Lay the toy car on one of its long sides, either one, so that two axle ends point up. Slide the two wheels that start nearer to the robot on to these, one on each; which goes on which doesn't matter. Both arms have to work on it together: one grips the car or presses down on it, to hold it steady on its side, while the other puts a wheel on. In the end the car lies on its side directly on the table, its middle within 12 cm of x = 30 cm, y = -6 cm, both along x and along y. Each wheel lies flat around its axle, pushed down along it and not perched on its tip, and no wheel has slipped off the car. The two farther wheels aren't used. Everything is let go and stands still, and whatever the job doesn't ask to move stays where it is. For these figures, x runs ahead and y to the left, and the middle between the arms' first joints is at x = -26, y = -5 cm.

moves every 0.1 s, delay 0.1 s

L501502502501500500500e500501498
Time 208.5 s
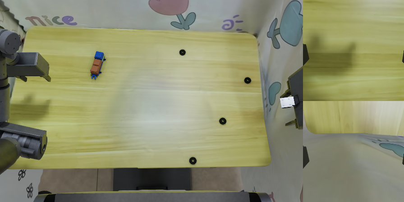C571 R606694305499600501498499600080e588544277 L401719343504600502600496498080e393697284

R500499502 L504507508504500501500e499504494
R500499502 L508515513508500502500e499509488
L512522517511501503500e498514481
L517526520513502503500e498516476
L522527520515503503500e498518472
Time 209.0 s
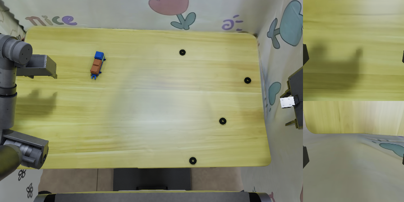C571 R606694305499600501498499600080e588544277 L405726350501599515600500499080e393702278

L528526518517505502500e498519467
L536524516518507501500e499519464
L542520510518508499500e499518463
L547515504517509498500e499516463
L548510499516510497500e499513465
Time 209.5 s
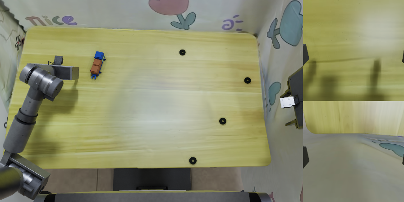C571 R606694305499600501498499600080e588544277 L424737361503586551599503489080e393711260

L548505495514510496500e499510468
L542502492511509495500e499508474
L533500491508507496500e499505480
L520500493504504498500e499503489
L510500496e499501497
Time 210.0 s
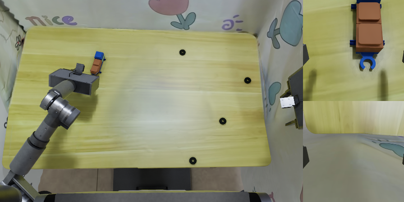C571 R606694305499600501498499600080e588544277 L441738359515575564597501477080e393715248

L503499500
L502499500
L502498500
L502498500
L502499500
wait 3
L505506508e494497509
L512519522e485491525
L510522525e483489528
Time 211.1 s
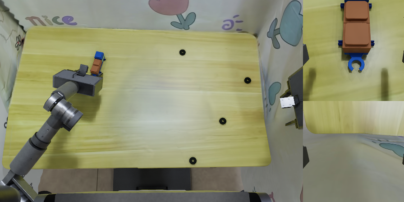C571 R606694305499600501498499600080e588544277 L445741361517575565597499476080e391715249

L502511514e490494515
L499502504
hold
hold
hold
L500500500500500500460
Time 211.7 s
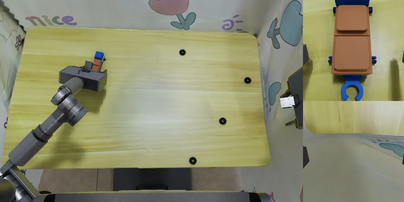C571 R606694305499600501498499600080e588544277 L447745365516574565597500476080e388712255

L500500500500500500460
L500500500500500500460
L500500500500500500473
L500500500500500500487
L500500500500500500489
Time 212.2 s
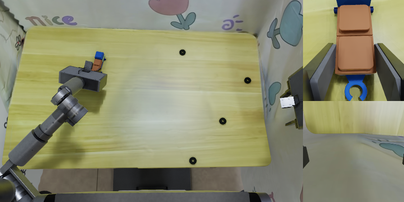C571 R606694305499600501498499600080e588544277 L447745365516574565597500476030e388712256

L500500500500500500489
L500500500500500500489
L500494500
L500488500
L500485501
L500489501
L501495501
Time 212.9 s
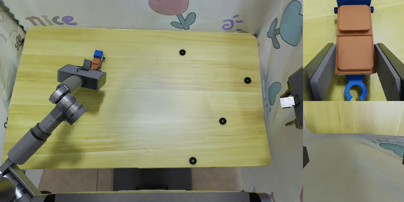C571 R606694305499600501498499600080e588544277 L446741366516575565597500476030e388712257

hold
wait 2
L508501496500501497490e499501496
L530503484499504488490e501505485
L556501468498506478490e503509471
L574496451497507469490e505512459
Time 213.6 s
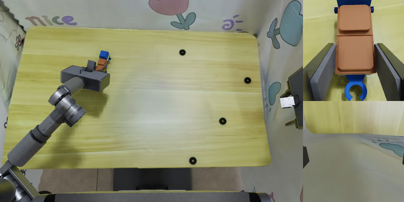C571 R606694305499600501498499600080e588544277 L455740362528572564595488472030e388713253

L581485441496506463490e506512450
L574472438494504460490e507510446
L562461441493502460490e507507447
L544457450492500464490e507503452
L527463463493499472490e506501462
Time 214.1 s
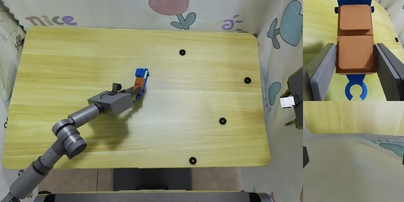C571 R606694305499600501498499600080e588544277 L494722332575536556559425470030e391717230

L513476479496499483490e503500476
L504492491498499494490e501500490
L501499498
hold
hold
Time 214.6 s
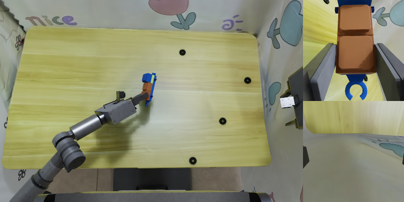C571 R606694305499600501498499600080e588544278 L498716327579527556547416474030e392717221

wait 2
R493503504501502501500e500502503
R474510513503506505500e502506510
R449519523504512511500e504513518
R427525531505519516500e506520527
R409526534504526520500e508526532
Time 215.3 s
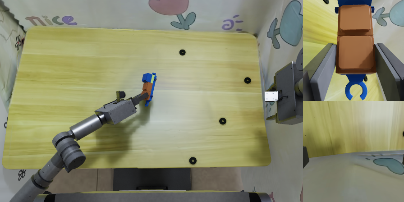C571 R591699312489599507513494599080e589548283 L498716327579527556547416474030e392717221

R397524532501532523500e508531535
R393519529498537524500e508536537
R395513524493541525500e508540536
R402508517489543525500e508542534
R415504511485544522500e507543531
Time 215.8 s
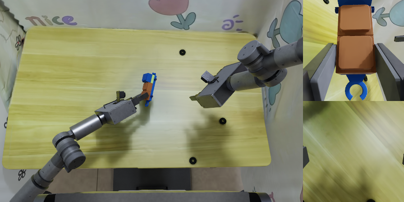C571 R534709330459587526578519560080e593566301 L498716327579527556547416474030e392717221

R428501503482541519500e506541526
R441499500480537516500e505538522
R455499496481530513500e504532517
R469499495485523509500e503525512
R482499496491513505500e502515507
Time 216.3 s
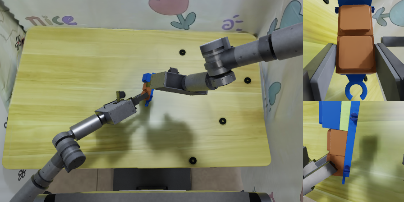C571 R508708331454585527588548498080e596582311 L498716327579527556547416474030e392717221

R492499498497505502500e501506503
hold
hold
hold
hold
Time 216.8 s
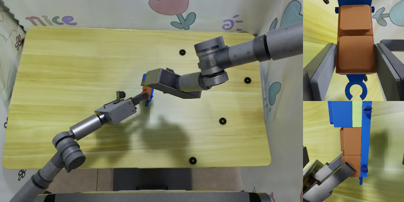C571 R505708330454585527586550488080e595586313 L498716327579527556547416474030e392717221

R496509503e497509504
R488526509499499500500e489525509
R485530509e486528510
R492518503e492516505
R498505500
hold
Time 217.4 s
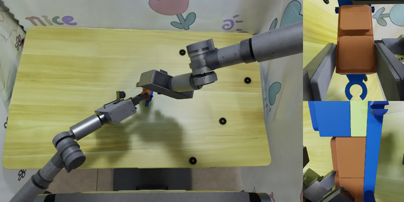C571 R500716333453585525585551488080e592594316 L498716327579527556547416474030e392717221

hold
hold
R500500500500500500460
R500500500500500500460
R500500500500500500460
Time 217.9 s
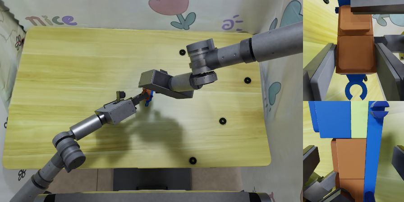C571 R500716333453585525585551488053e592594316 L498716327579527556547416474030e392717221

R500500500500500500469
R500500500500500500482
R500500500500500500488
R500500500500500500488
R500500500500500500488
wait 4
L500500500500500500540
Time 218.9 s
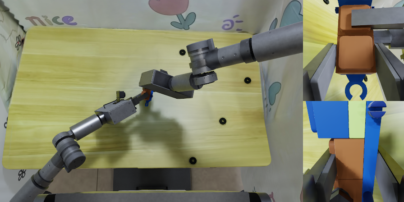C571 R500716333453585525585551488026e592594316 L498716327579527556547416474030e392717221

L500500500500500500540
L500500500500500500534
L500500500500500500512
hold
hold
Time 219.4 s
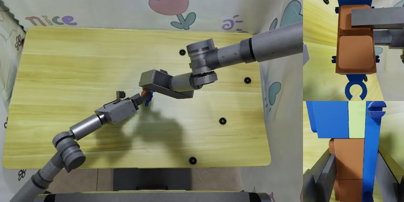C571 R500716333453585525585551488026e592594316 L498716327579527556547416474079e392717221

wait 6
R502503505499503499490e500503501
R508511519497511497490e499511503
R517522531495520493490e496522506
R526532533491527489490e493531507
R531538525486530488490e492537507
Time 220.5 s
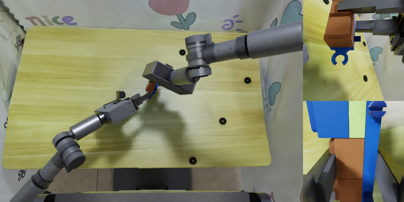C571 R509725345471591529584539461026e591602317 L498716327579527556547416474079e392717221

R533539511482530488490e492540506
R530536497480529489490e492540504
R523530487480525491490e492536502
R516522483483518493490e493529501
R508513487490510496490e496518500
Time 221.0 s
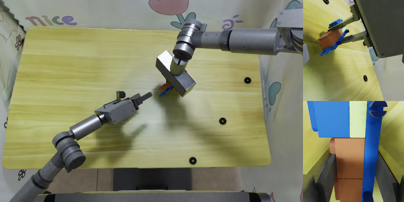C571 R524741343499600503559503419026e587618319 L498716327579527556547416474079e392717221

R502505494496504499490e499507500
hold
hold
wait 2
L502503501503501502500e499500504
L509511506509503508500e501501511
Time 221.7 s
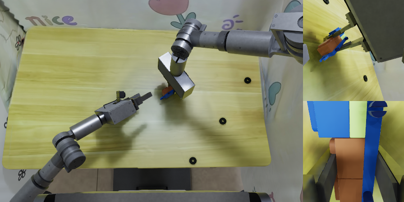C571 R524742342500600500556500417026e587621319 L498716327579526556547416473079e392717222

L518523511517506515500e504501520
L525529515523509520500e507501527
L528535516527512524500e508500532
L529535517530513525500e509499534
L527534516530514524500e508498533
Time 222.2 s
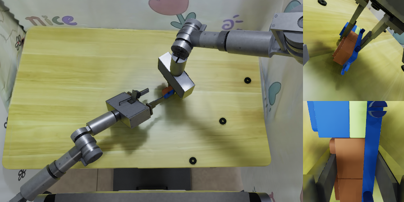C571 R524742342500600500556500417026e587621319 L509730333577531555563453438079e394718232

L524530513527513522500e507497530
L517523510521510517500e506497524
L510514505513507510500e503498515
L504505503505503504500e501499506
hold
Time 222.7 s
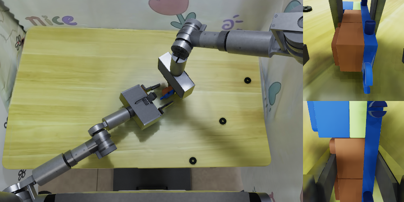C571 R524742342500600500556500417026e587621319 L518742338578534553556500417079e397717244

hold
hold
hold
L501500501500500500464
L501501501500500500464
L502501501500500500482
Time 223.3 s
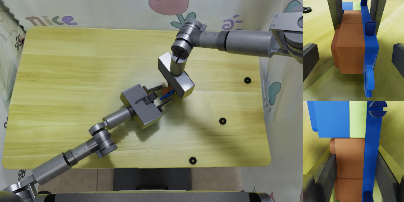C571 R524742342500600500556500417026e587621319 L518742338578534553556500417055e398717245

L502501501
L502501502
L502501502
L502501501e506501496
L502501501e507501496
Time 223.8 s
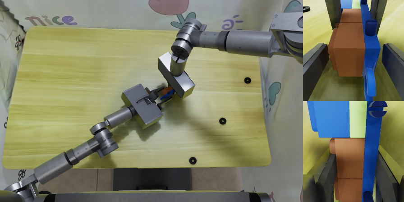C571 R524742342500600500556500417026e587621319 L519743339578534553556500417045e399717245

L501500502
hold
hold
hold
hold
L500501500500500500469
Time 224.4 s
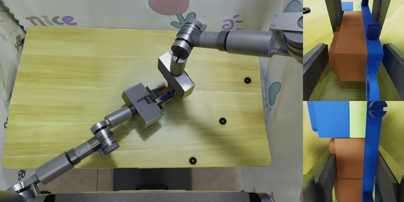C571 R524742342500600500556500417026e587621319 L519743339578534553556500417045e400717244

L500500500500500500469
L501500500500500500487
L500500500500500500488
L500500500500500500488
L500500500500500500488
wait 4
R500500500500500500517
R500500500500500500517
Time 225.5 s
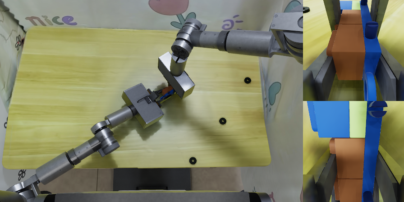C571 R524742342500600500556500417031e587621319 L520743339578534553556500417026e400717244

R500500500500500500507
hold
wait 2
R500497500 L500502500
R500494500 L500503500
R500493500 L500503500
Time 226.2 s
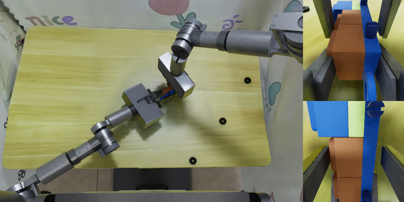C571 R524741342500600500556500417042e587621319 L520743339578535553556500417026e400717244

R500494500 L500502500
R500494501e505503501 L500502500
R500495501e506505501 L500502500
R499496500
R499496499 L500501500
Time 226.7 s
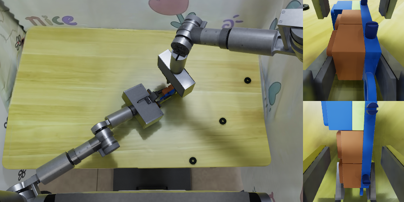C571 R524738342500600500556500417042e588621320 L519744339578535553556500417026e400717244

R500496500 L500501500e505501495
R500496500 L500501500e505501494
R500497500 L500501499
R500497500e505506501 L500501500
R500497500e506507501 L500502500
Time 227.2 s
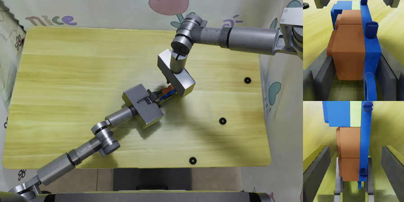C571 R524736342500600500556500417042e589620320 L519745339578535553556501417026e401717243

R499498499
R500498500
R500498500 L500501500
R500497500
R500497500 L500502500
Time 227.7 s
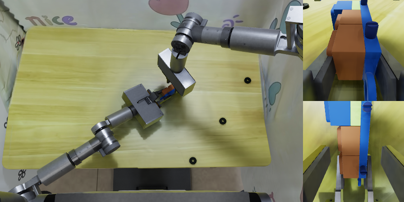C571 R524736342500600500556500417042e590621320 L519745339578534553556500417026e402717243

R500497500e504505500
R500498500e505506500 L500502499
R499498499
hold
hold
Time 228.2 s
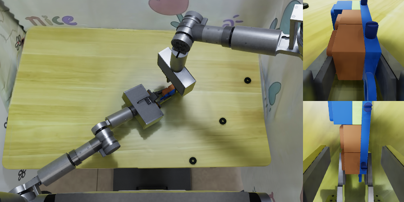C571 R524734342500600500556500417042e591622320 L520745339578534553556500417026e402717243

Le504501496
Le504501496
hold
hold
hold
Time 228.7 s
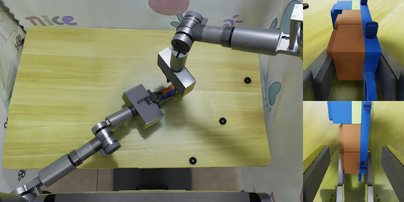C571 R524734342500600500556500417042e591622320 L520745339578534553556500417026e403717242

hold
R501500499501499500500e501497500
R504501494502497501500e503488500
R510501488503494502500e506475500
R523502481503492501500e508464498
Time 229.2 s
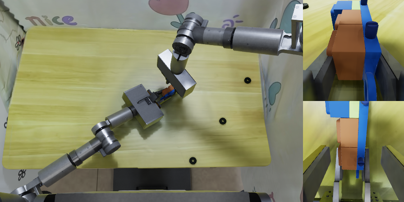C571 R524734339497600502560503420042e593616319 L520745339578534553556500417026e403717242

R537502474503492500500e509455496
R553502468501495499500e510450493
R566499464499498498500e510448489
R574495464498502497500e509448486
R574491466498506496500e507452485
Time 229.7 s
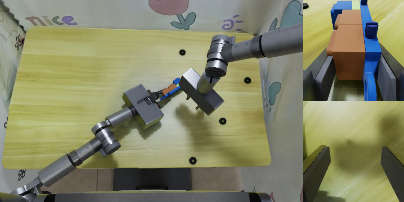C571 R550735321496600501564503423042e597594316 L520745339578534553556500417026e403717242

R567489471499508497500e506459485
R553489477499507498500e505468487
R534491487499504498500e503481491
R514496495e501492496
R504499499
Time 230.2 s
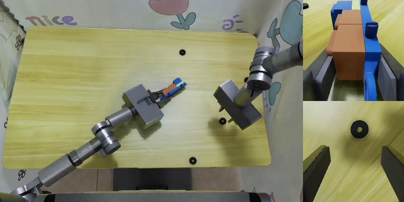C571 R571731311499600499557500418042e599581311 L520745339578534553556500417026e403717242

hold
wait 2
R503516501e491512506
R506546501e478537516
R506553497e476544518
R503529493e487526509
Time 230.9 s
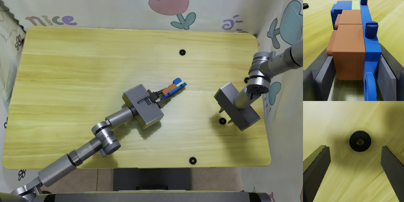C571 R573742312499600500556500417042e596586314 L520745339578534553556500417026e403717242

R501508496
hold
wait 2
R500501501
R500502501
R500503500
